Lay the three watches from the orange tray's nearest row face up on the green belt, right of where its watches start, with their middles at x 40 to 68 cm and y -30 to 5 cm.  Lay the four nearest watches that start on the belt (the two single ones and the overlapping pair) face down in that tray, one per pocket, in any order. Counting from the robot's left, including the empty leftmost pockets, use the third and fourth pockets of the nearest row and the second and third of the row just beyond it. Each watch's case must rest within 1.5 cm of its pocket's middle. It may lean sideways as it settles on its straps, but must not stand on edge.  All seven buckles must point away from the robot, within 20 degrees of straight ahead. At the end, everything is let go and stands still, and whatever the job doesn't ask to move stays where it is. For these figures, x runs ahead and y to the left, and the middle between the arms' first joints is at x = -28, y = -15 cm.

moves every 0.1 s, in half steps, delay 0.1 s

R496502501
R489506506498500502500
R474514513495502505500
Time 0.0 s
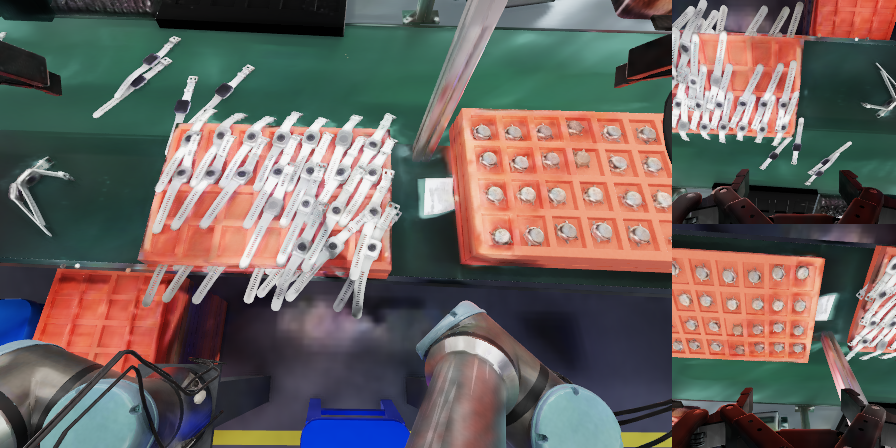C568 R588576326500586550400500499088 L409577326502587549400502501088

R457524521492502510500
R437536529486502513500
R415546536483504516500
R394556540479504517500
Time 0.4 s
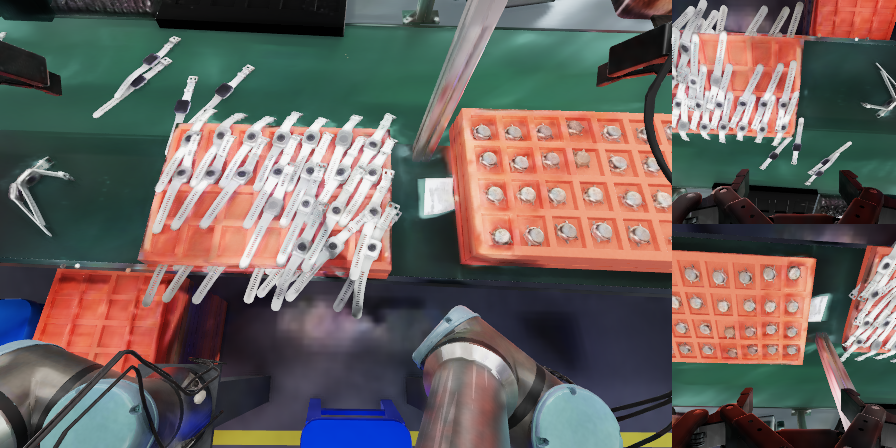C568 R583579328497588547400496500088 L409577326502587549400502501088

R373564540477506515500
R351572541474506513500
R332580536474508511500
R312588528471510508500
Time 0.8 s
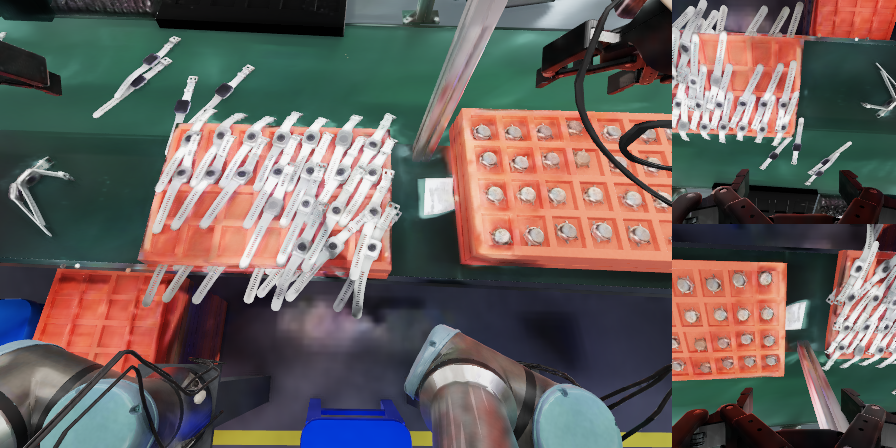C568 R568587333492592538401490503088 L409577326502587549400502501088

R295594517472510504500
R282598504474510501500
R273600489475510497500
R268602472478510494500
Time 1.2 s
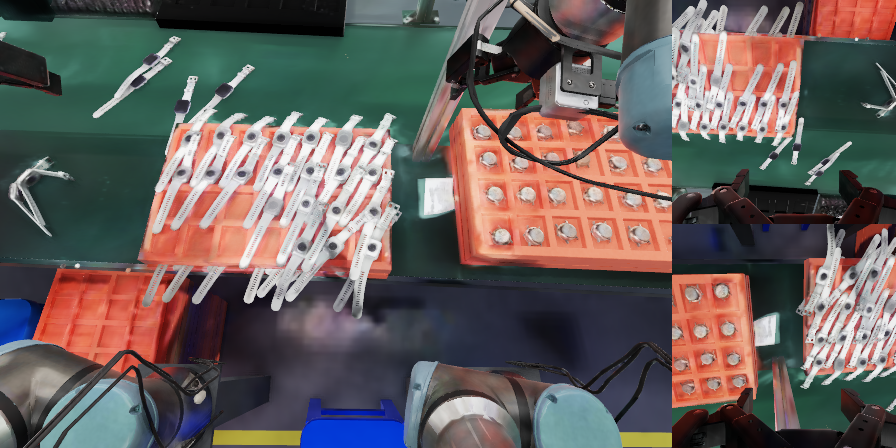C568 R543598336491596527401488509088 L409577326502587549400502501088

R268602455482510491500
R273600440487510488500
R283596426491510487500
R297590417495510487500
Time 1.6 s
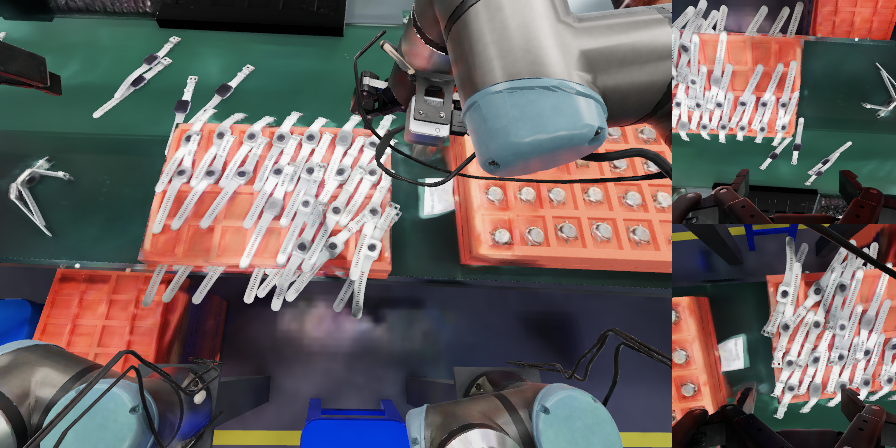C568 R516610330496598520401493514088 L409577326502587549400502501088

R316584411498508488500
R339576410500508490500
R365564417502506489500
R391552428502504491500
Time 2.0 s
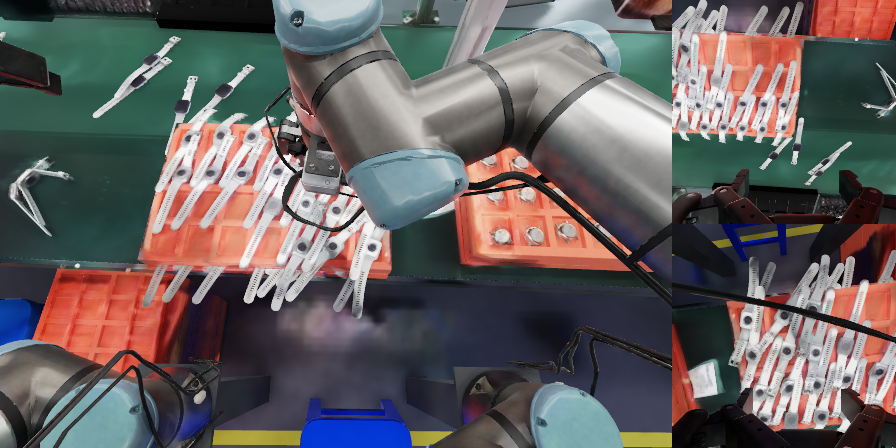C568 R493620319502598520402498517088 L409577326502587549400502501088

R422538447503504493500
R450524465
R471514479
R486506491
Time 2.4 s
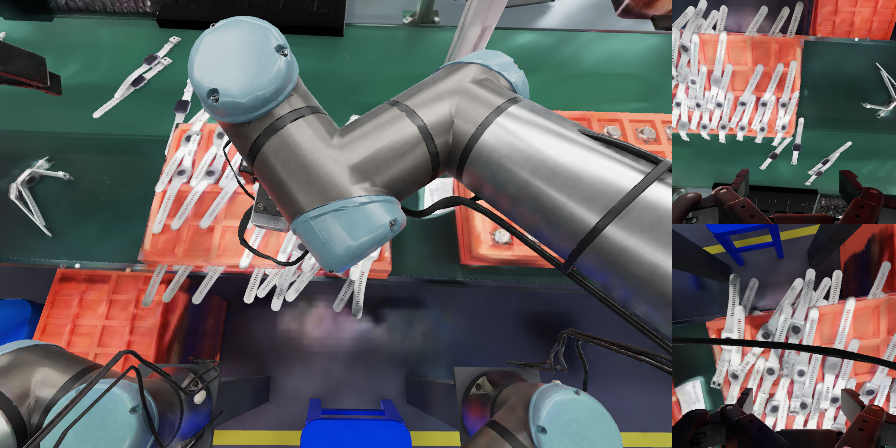C568 R485624314504598520402500519088 L409577326502587549400502501088

R493502495
R496502499
hold
hold
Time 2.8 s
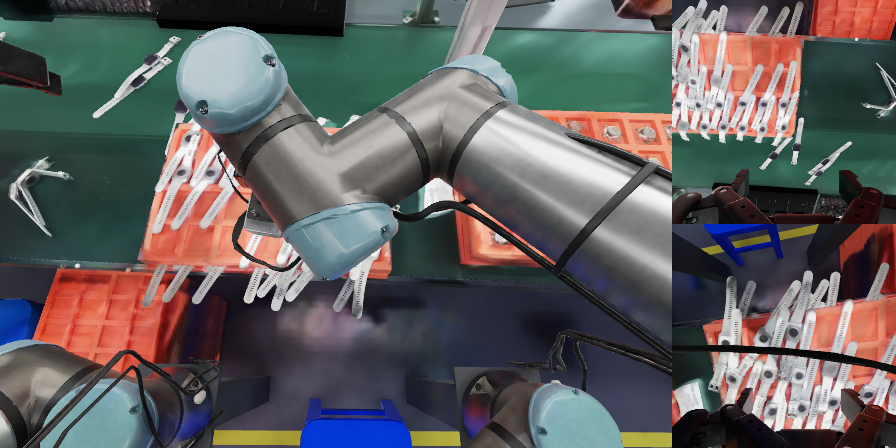C568 R485624313504598520402500519088 L409577326502587549400502501088

hold
R493492497504500507460
R486486493509500514460
R474476485518502527460
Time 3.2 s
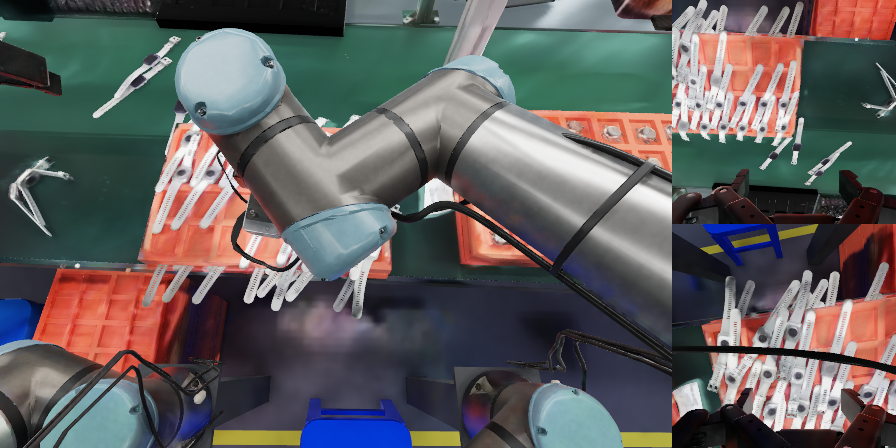C568 R484624313503598521402499519088 L409577326502587549400502501088

R465468477526502538490
R456462472532504547471
R451456469535504550486
R448454468537504554500
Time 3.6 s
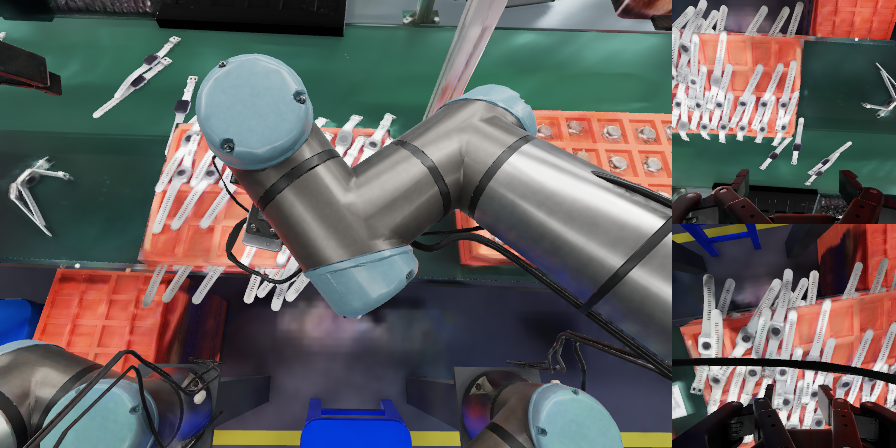C568 R479620311488594532404481519048 L409577326502587549400502501088

R448452468537504554500
R448452468537504554500
R448450466537504554500
R448450466537504554500
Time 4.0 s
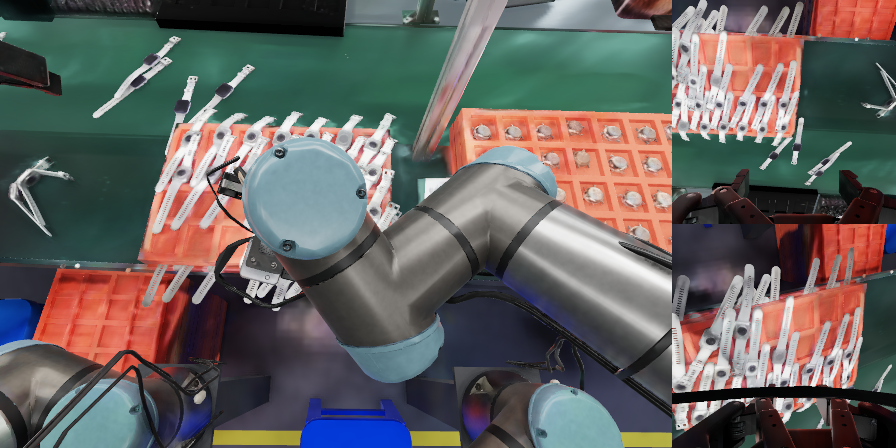C568 R473615308469583547411458516045 L409577326502587549400502501088

R448450466537504554500
R448450466540504555500
R450450465540504555500
R450450465540504555500
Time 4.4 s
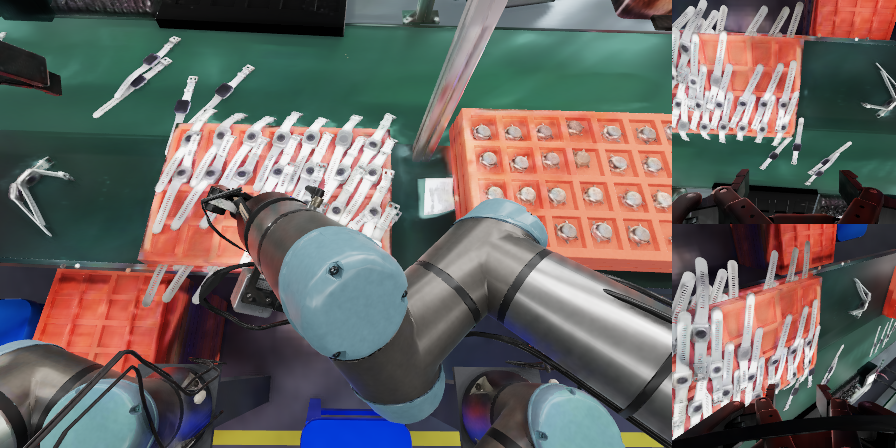C568 R466609304453565560423437509045 L409577326502587549400502501088

R452452465537504554500
R452450465537504554500
R452452465537504554500
R452452465537504554500
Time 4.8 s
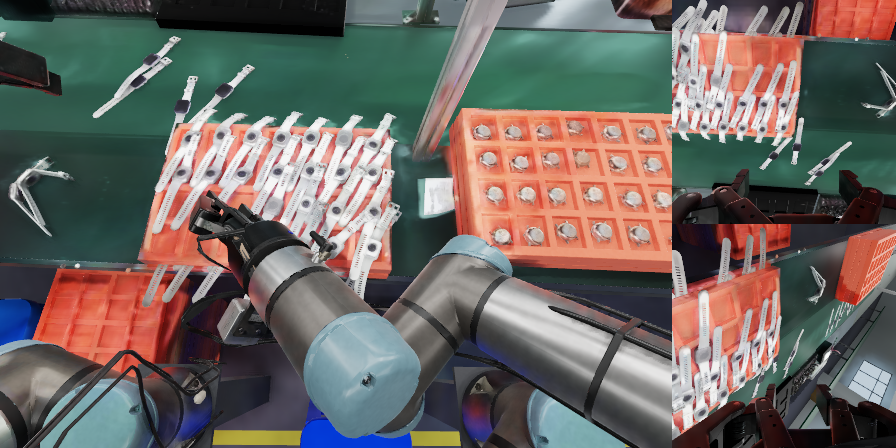C568 R460603300442543569439421498045 L409577326502587549400502501088

R452452463537504554500
R454452463537504554500
R454452463537504554500
R454452464537504554500
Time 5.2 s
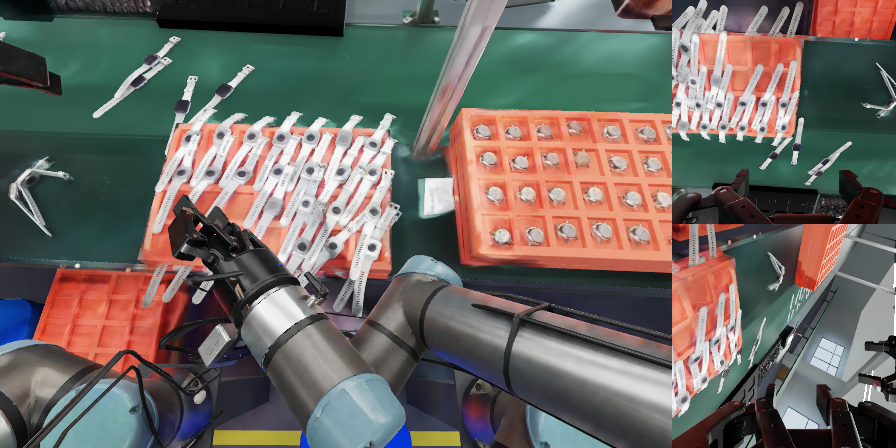C568 R454597296436517575458410485045 L409577326502587549400502501088

R454450464538504556500
R454452464538504556500
R454452464538504556500
R454454464537504554500
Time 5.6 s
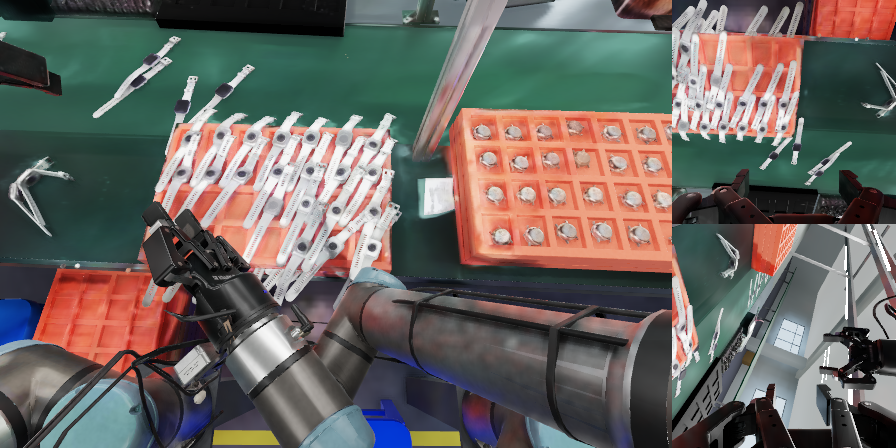C568 R447590291437487577482407469045 L409577326502587549400502501088

R454454464537504554500
R461460467534504548500
R465466470529504541500
R478478480520504529500
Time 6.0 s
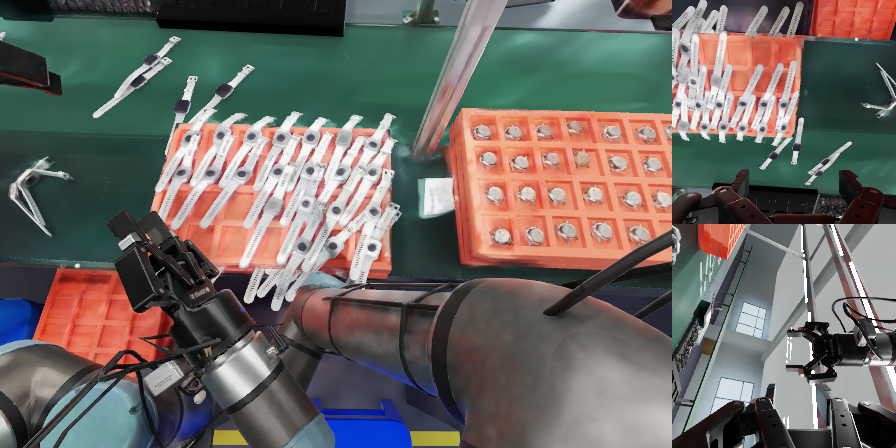C568 R442585288443466574498410457045 L409577326502587549400502501088

R485486487514502518500
R493494493508502511500
R497496496503500505500
hold
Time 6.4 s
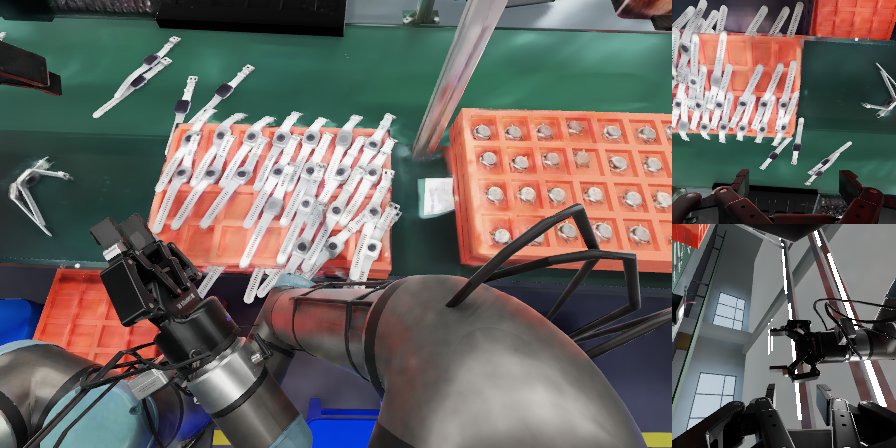C568 R441583286446457573505412452045 L409577326502587549400502501088

hold
L501500506
L506500521496502503500
L513502544495506503500
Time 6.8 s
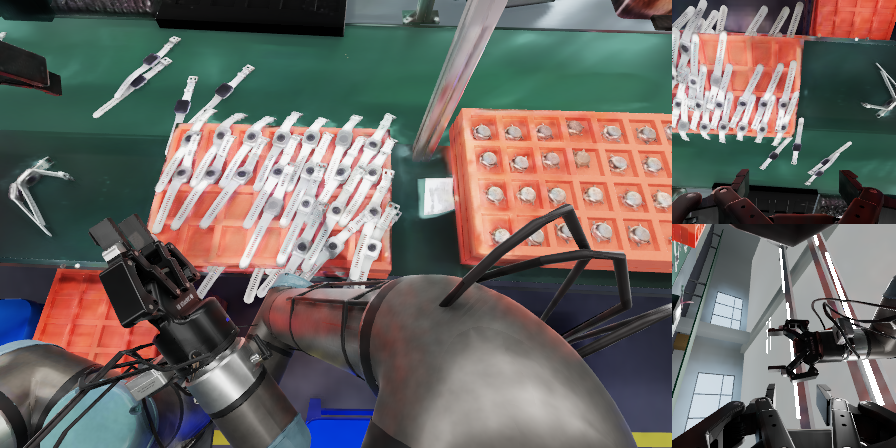C568 R441583286446457573506412452045 L409578326502588548400501501088

L523504575489510506500
L532512608486514509500
L541522641482516510500
L547540672478520511500
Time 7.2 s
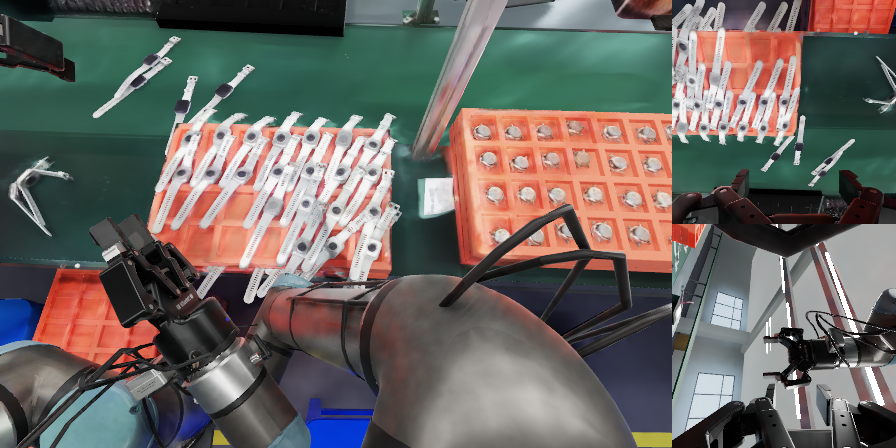C568 R441583286446457573505412452045 L412578335501590544400499505088

L553562699474522511500
L555590721472524512500
L554620736470526512500
L542602685475522509500
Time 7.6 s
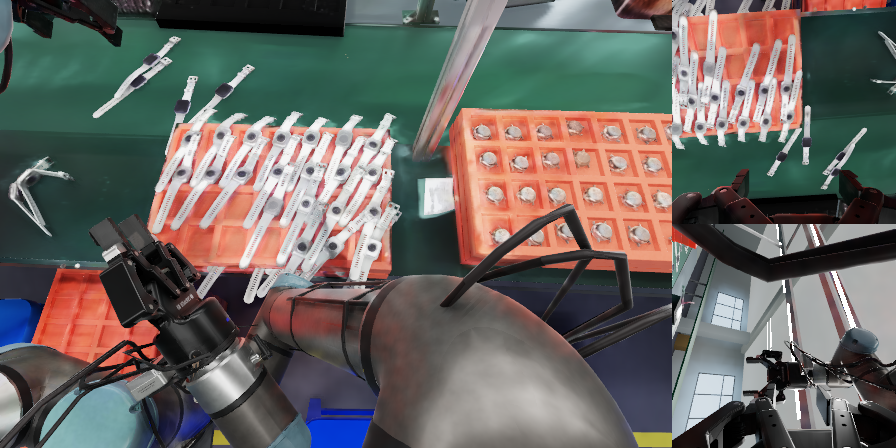C568 R441583286446457573505412452045 L418586360500594534401495515088

L539628690475522507500
L535654693473524508500
L527628652478518504500
L525660662476520505500
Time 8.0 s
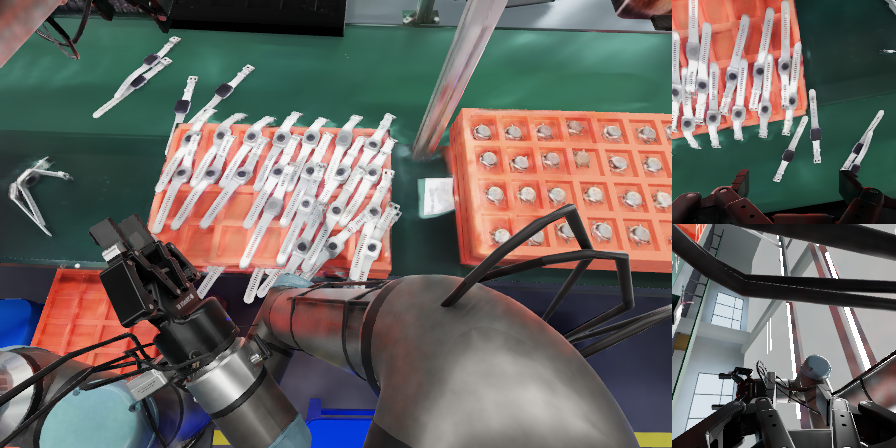C568 R441583286446457573505412452045 L423601383499597524403494525088

L521688665476522505500
L516656629482518504500
L513682634480518502500
L510698629478518502500
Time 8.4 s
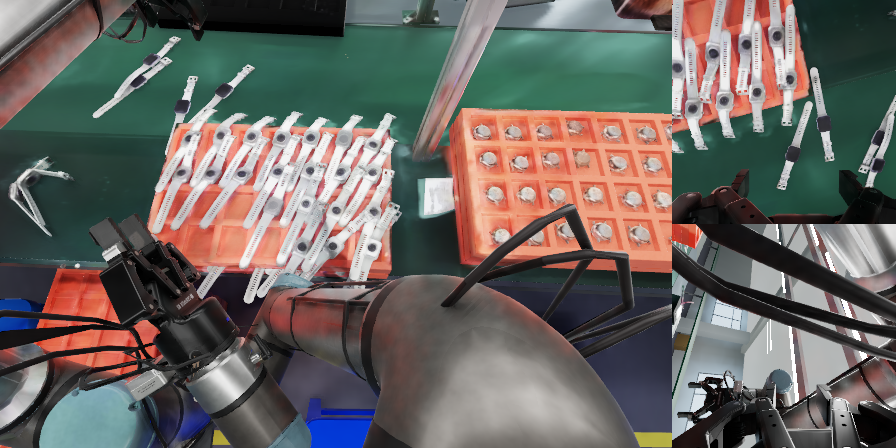C568 R441583286446457573505412452045 L426621400499599515406494533088

L507718625478520500500
L503676595482516500500
L501674584484514499500
L500662569485512499500
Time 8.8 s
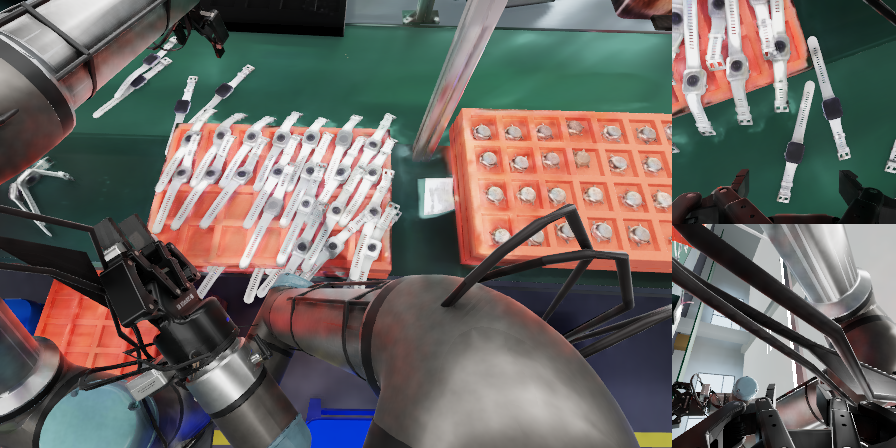C568 R441583286446457573505412452045 L426644414500600506408497540088

L497648558485512499500
L499620545490510500500
L498582529492506500500
L499550516
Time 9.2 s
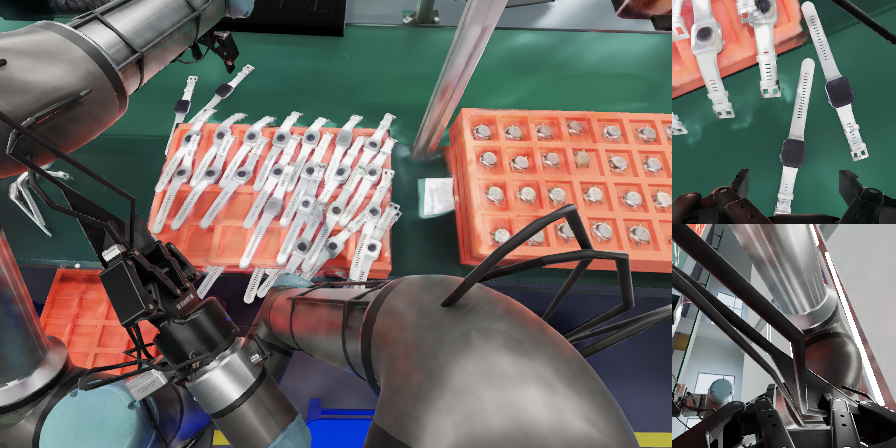C568 R441583286446457573505412452045 L426660420500600501410500544088

L500526508
L499512504
L500506502
L500504500
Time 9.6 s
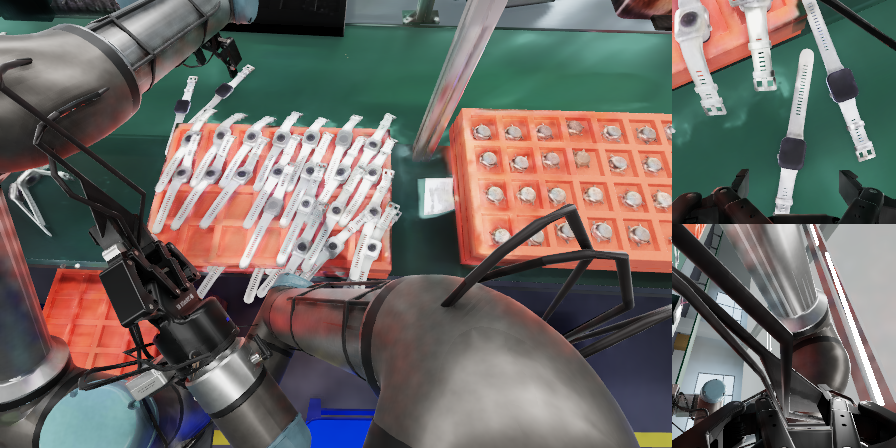C568 R441583286446457573505412452045 L426663421500600500410500545088

hold
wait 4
L497528496500510500500
L492580489502526500500
L491606484502534500500
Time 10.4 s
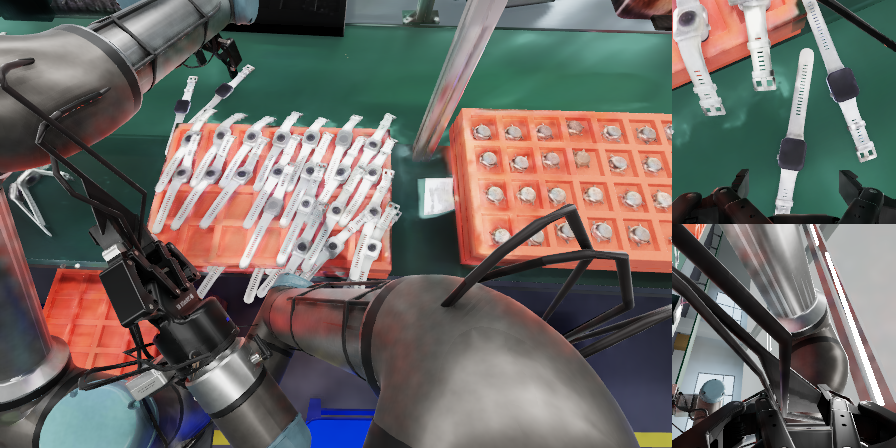C568 R441583286446457573505412452045 L426665421500600500411500546088

L491594484500530500500
L493568487500520500500
L496538493500512500500
L497520496
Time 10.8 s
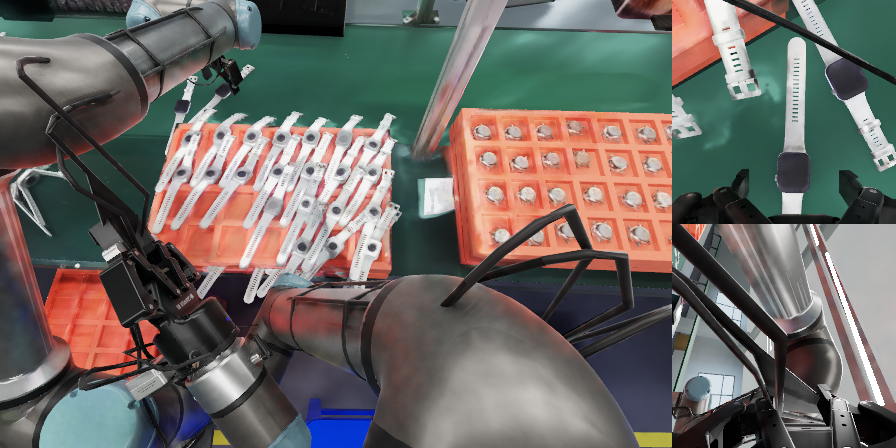C568 R441583286446457573505412452045 L425676419500600500417500556088

L500510498
L500504498
hold
hold
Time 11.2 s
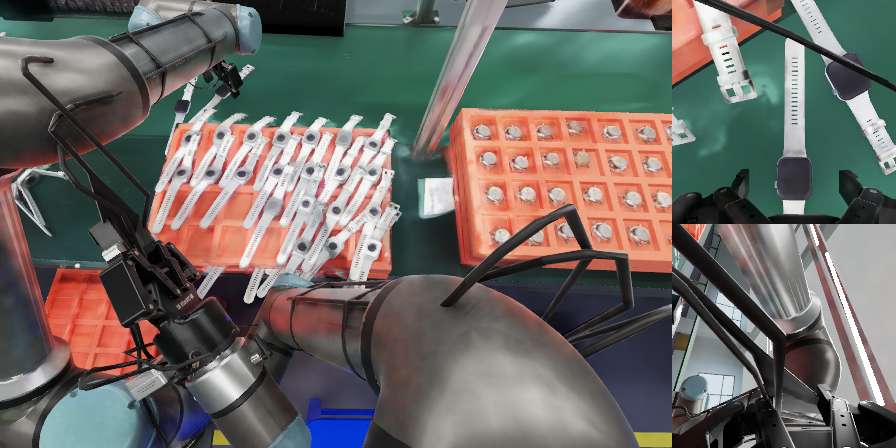C568 R441583286446457573505412452045 L425677419500600500418500558088

hold
hold
L500498502500498500460
L500498502500498500460
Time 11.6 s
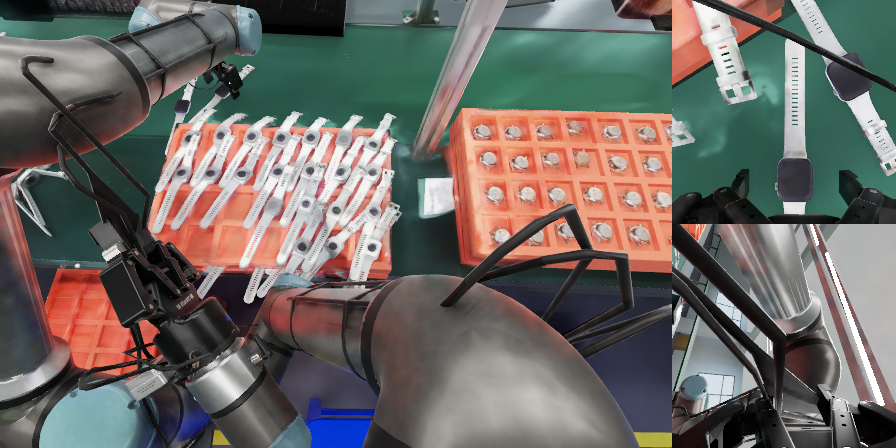C568 R441583286446457573505412452045 L425677419500600500418500558088

L500498502500498500460
hold
L500498500500500500460
L500500500500500500460
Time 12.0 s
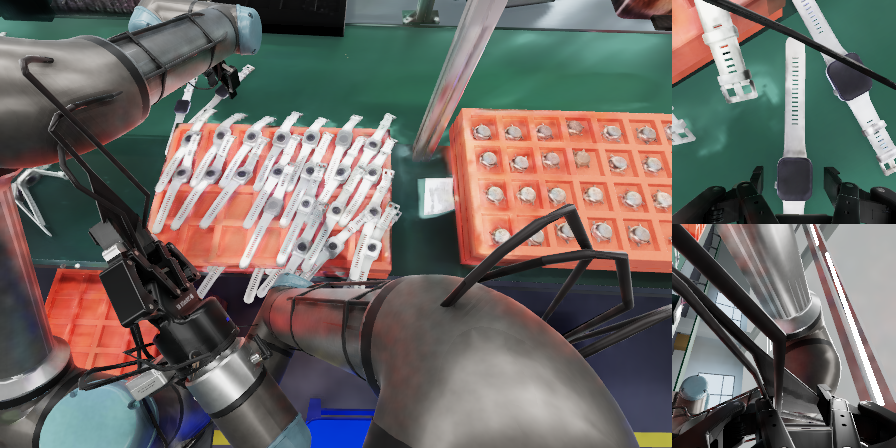C568 R441583286446457573505412452045 L425677419500600500418500557048

L500500500500500500460
L500500500500500500460
L500500500500500500460
L500500500500500500466
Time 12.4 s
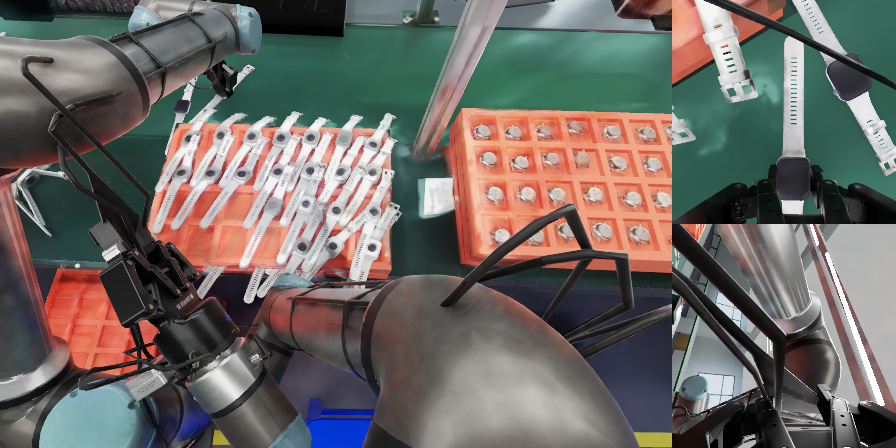C568 R441583286446457573505412452045 L425677419500600500418500557035

L500500500500502500466
L500500500500502500466
hold
hold
hold
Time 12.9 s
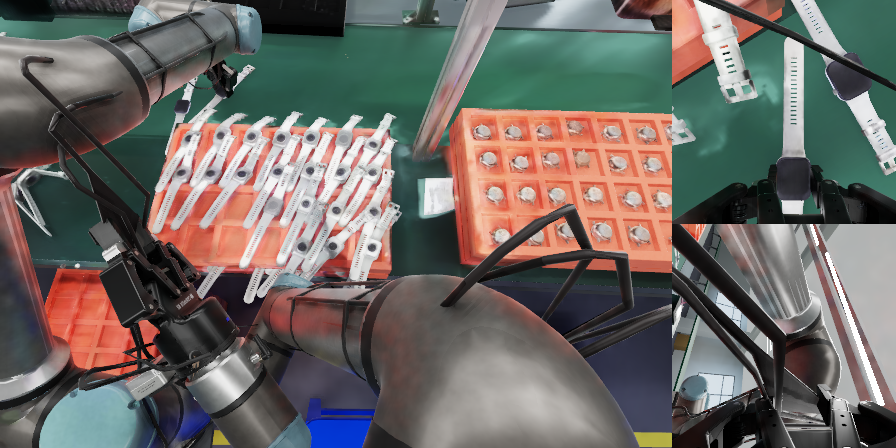C568 R441583286446457573505412452045 L425677419500600500418500557035

hold
L500478500
L500454500
L500412498
L501372496
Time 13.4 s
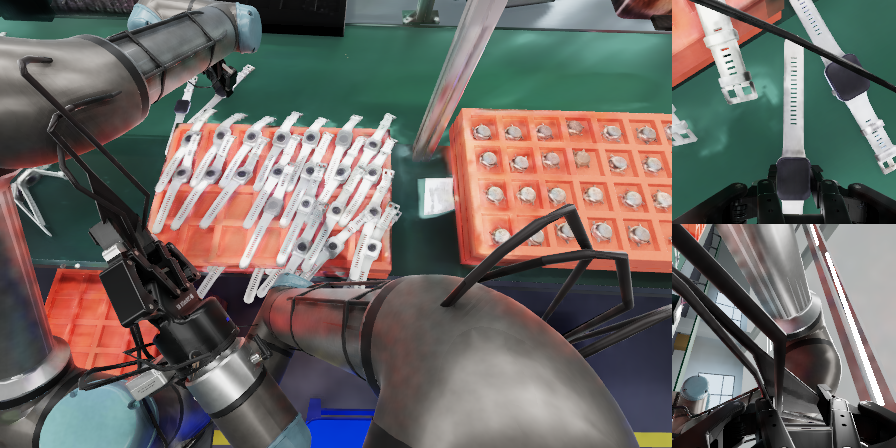C568 R441583286446457573505412452045 L425672419500600500418500558035

L506358468496502491490
L510354441492504483490
L514360407488506472490
L517368384487508464490
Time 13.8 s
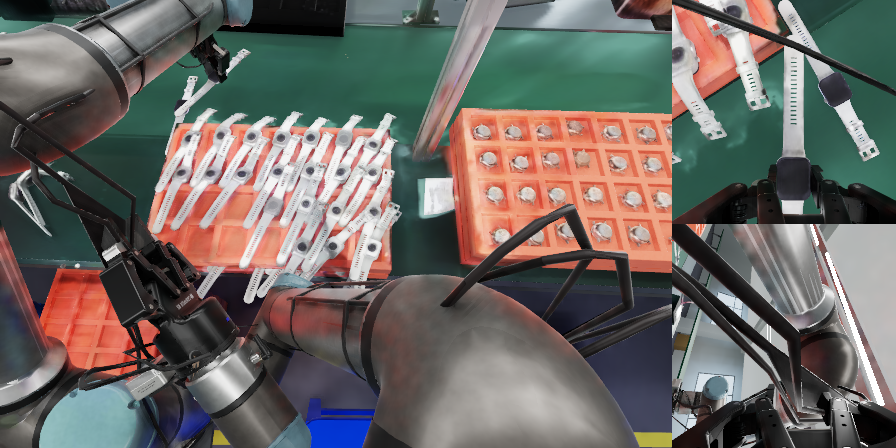C568 R441583286446457573505412452045 L426658415505600498419505559035

L519374365484508460490
L517406392487508468490
L518408388487508468490
L519406384487508466490
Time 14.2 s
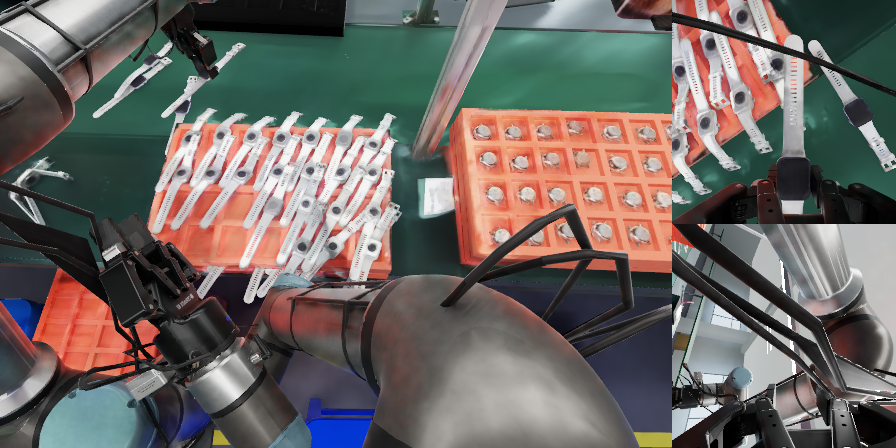C568 R441583286446457573505412452045 L428644401519598491423520561035

L521398371484508462490
L521390361483510458490
L521386355483510457490
L516412389487508468490
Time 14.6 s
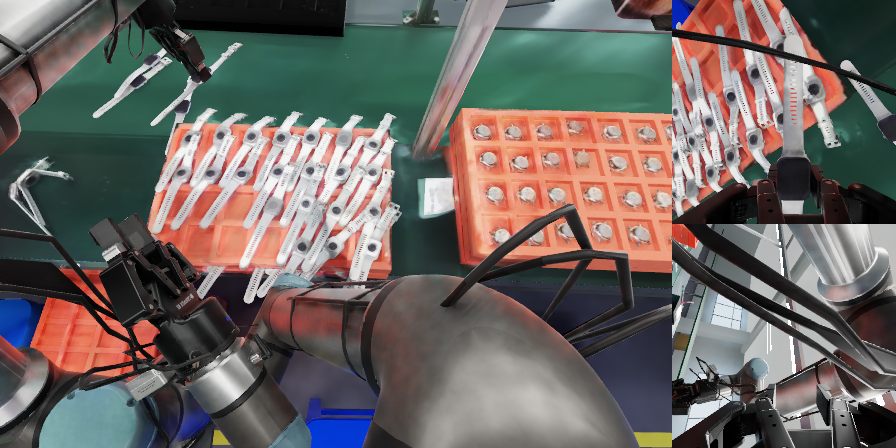C568 R441583286446457573505412452045 L430632386534593484430536562035

L518410386487508466490
L519408384485508466490
L521398371484510462490
L521390361483510458490
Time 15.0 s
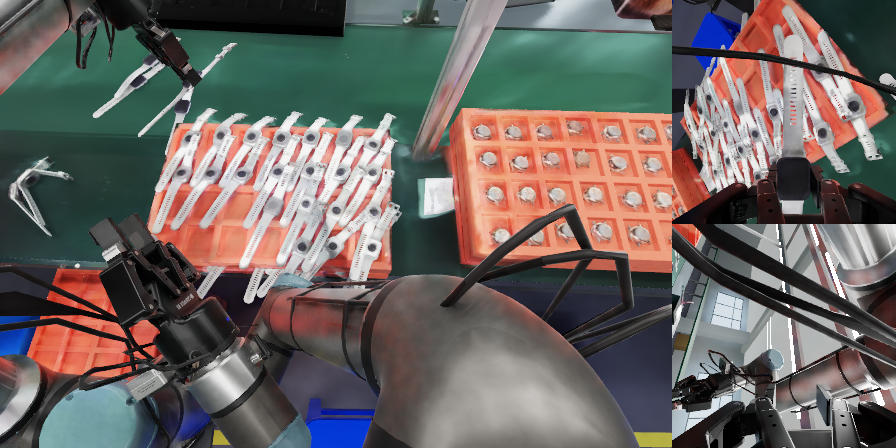C568 R441583286446457573505412452045 L433621372546586477439549562035

L521384355483510457490
L516410389487508466490
L518410386485508466490
L517408384485508466490
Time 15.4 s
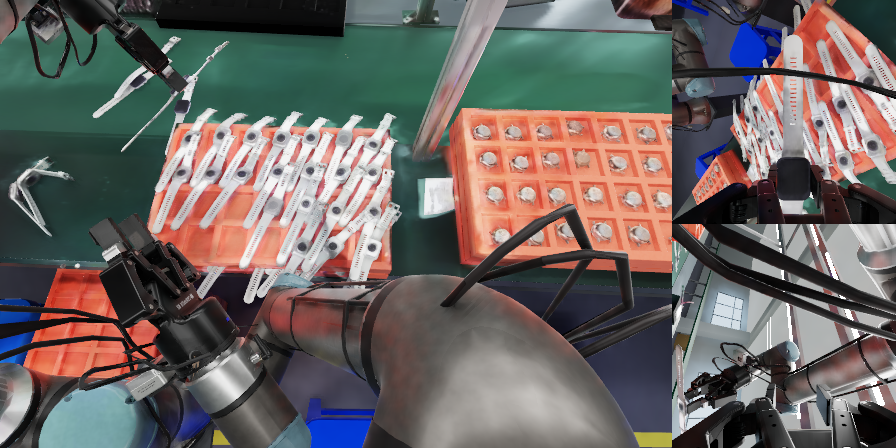C568 R441583286446457573505412452045 L435609356558576470450562560035

L519398372484510462490
L521390361484510460490
L521384355483510458490
L518410388487508468490
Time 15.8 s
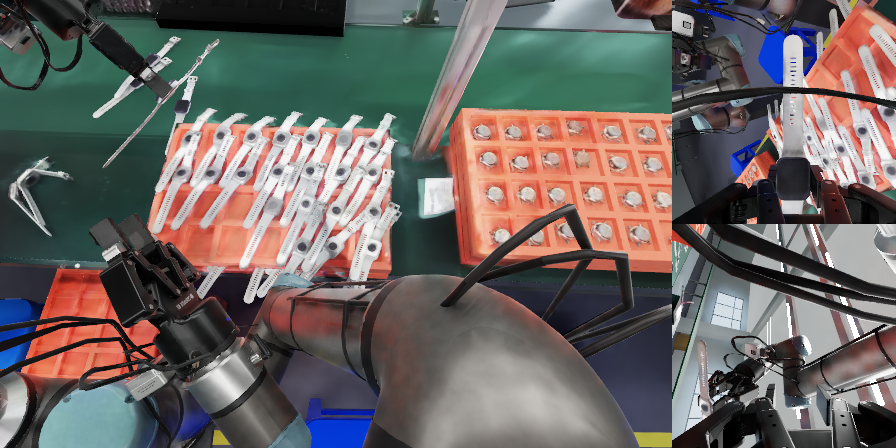C568 R441583286446457573505412452045 L437597341567564462463573558035

L518410386485508466490
L517408384485508466490
L519398372484508462490
L519390363481510459490
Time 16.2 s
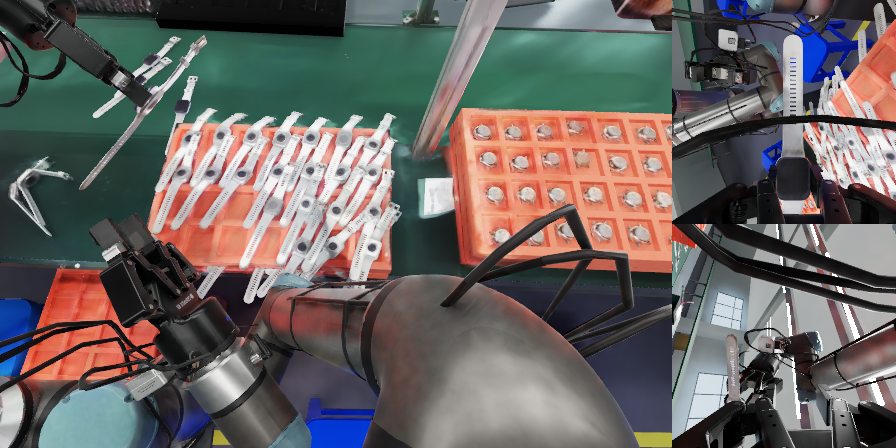C568 R441583286446457573505412452045 L439586327574551456477581554035

L517398374484508462490
L516410387485508466490
L510436420489504476490
L508458449493502485490
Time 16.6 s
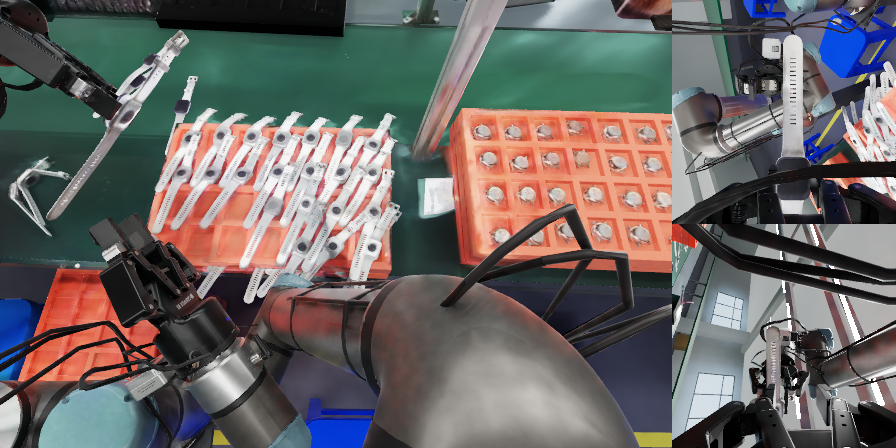C568 R441583286446457573505412452045 L441574312579536450492587549035

L505478473496502493490
L503488485
L501494494
L501498496
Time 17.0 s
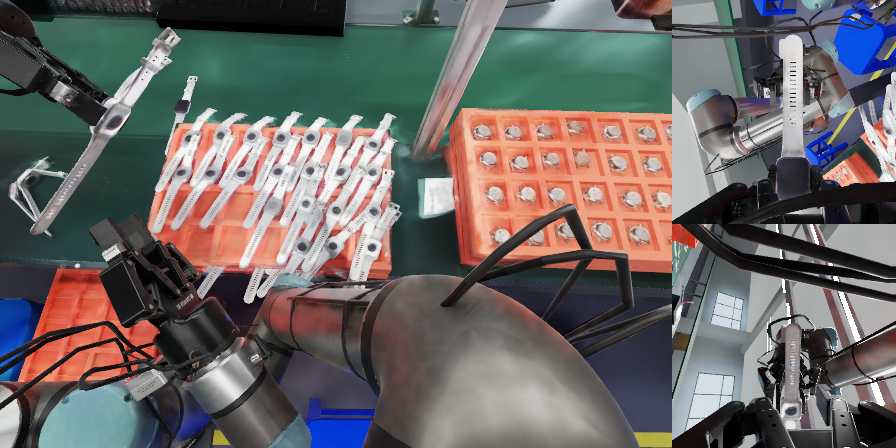C568 R441583286446457573505412452045 L442571309580533449495588548035

hold
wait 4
R482492512502496498500
R448474537500486492500
R417458562500474488500
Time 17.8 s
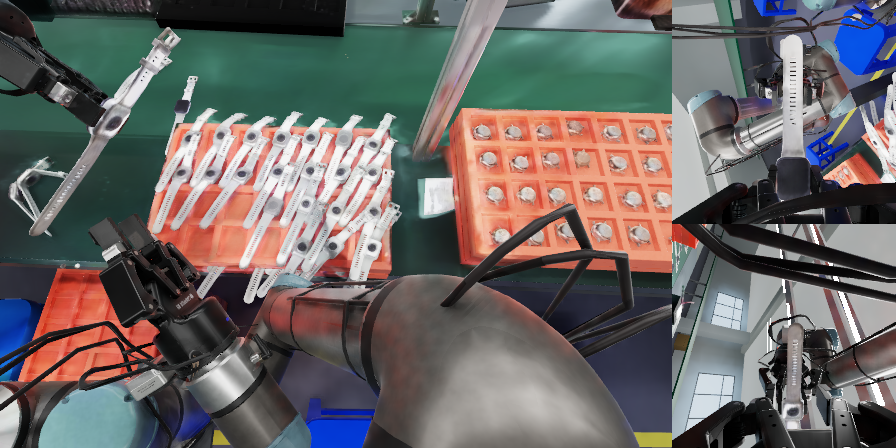C568 R438582288444458572505412452045 L442571308580533449495588548035

R412452569500472488500
R432462555498476490500
R457474537499484494500
R478484521499492496500
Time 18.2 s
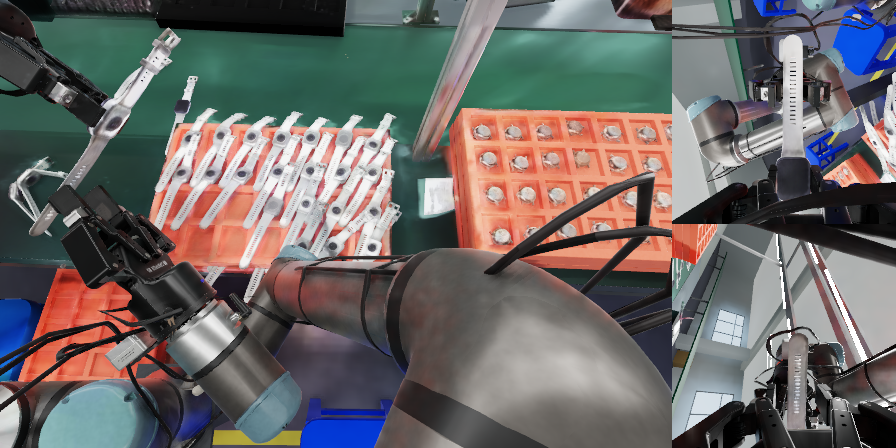C568 R429578294436461566506412453045 L442571308580533449495588548035

R490490510
R495494505
R498496502
hold
